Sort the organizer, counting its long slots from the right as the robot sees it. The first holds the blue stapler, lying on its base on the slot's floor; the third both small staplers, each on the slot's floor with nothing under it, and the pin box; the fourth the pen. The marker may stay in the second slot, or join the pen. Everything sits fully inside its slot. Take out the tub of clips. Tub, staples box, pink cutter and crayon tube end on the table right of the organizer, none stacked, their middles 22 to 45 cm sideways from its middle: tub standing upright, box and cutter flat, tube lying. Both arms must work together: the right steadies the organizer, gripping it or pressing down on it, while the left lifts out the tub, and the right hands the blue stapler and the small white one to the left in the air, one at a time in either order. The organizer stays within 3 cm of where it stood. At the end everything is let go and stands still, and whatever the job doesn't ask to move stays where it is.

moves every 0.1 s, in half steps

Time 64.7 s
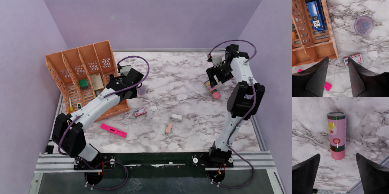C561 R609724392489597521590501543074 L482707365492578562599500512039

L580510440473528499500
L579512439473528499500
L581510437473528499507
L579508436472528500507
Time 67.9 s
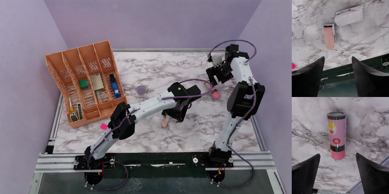C561 R609724392489597521590501543074 L538720335506598517592501460055

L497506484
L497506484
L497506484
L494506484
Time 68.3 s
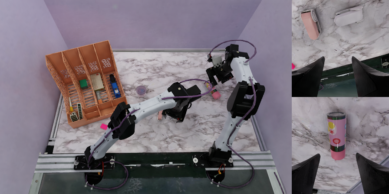C561 R609724392489597521590501543074 L539720335506598517592501461055

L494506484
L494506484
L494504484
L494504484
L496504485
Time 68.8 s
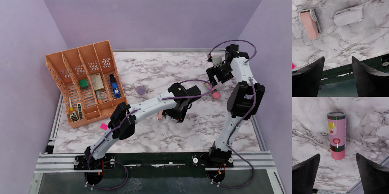C561 R609724392489597521590501543074 L539720335506598517592501460055

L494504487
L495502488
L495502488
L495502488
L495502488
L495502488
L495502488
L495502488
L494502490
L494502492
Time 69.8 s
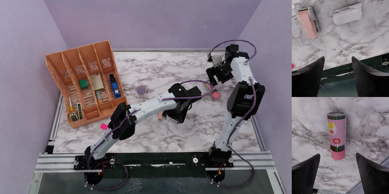C561 R609724392489597521590501543074 L539720334506599516592501460055

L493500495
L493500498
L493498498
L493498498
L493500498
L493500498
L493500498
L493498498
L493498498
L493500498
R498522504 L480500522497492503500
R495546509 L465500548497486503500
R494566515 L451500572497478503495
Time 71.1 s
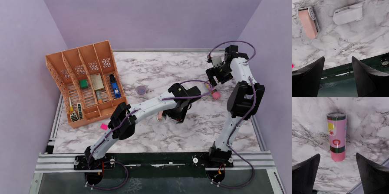C561 R609726392488597521590501543074 L538721335506599515593500462055

R494576518 L441500589498474504495
R495578522 L440508590498474504493
R494578521 L446518582498476504500
R494566518 L465542555498484504500
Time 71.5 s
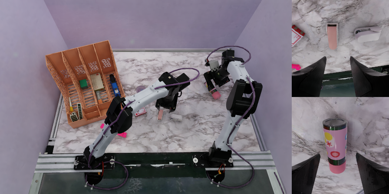C561 R609735393488597521590502543074 L529721349503599515597501476049

R494552515 L481560534500492503500
R495540512 L496564517
R495530509 L504558515
R495524507 L511542522505500496500
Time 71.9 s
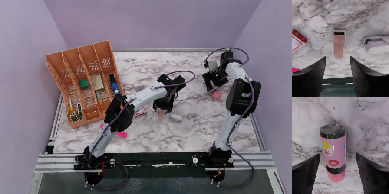C561 R609739395489597523590501543074 L526730350499599513598503478049

R495524504 L511536522506500495500
R496524501 L508532522
R494524500 L503530519
R494522500 L501524517
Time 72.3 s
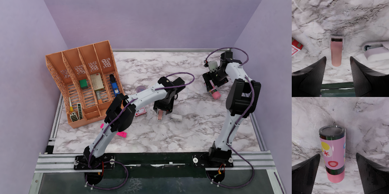C561 R609739395489597523590500543074 L527734351501599514598502478049

R496522498 L501524517
R494522500 L500526516
R496522498 L500526516
R496522498 L499522514
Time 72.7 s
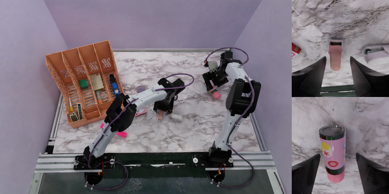C561 R609739395489597523590500543074 L528737351501599514598502478049

R494522500 L499516514
R494522500 L497510513
R495522497 L497508515
R496522498 L496506514
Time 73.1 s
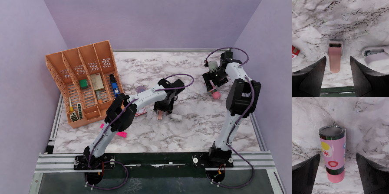C561 R609739395489597523590500543074 L528738351502599515598502478049

R496522498 L496506514
R494522500 L497506513
R494522500 L496506511
R494522500 L496506514
R494522500 L495508512
R494522500 L495506512
R496520498 L496506511
R497512497 L495506512
L496506514
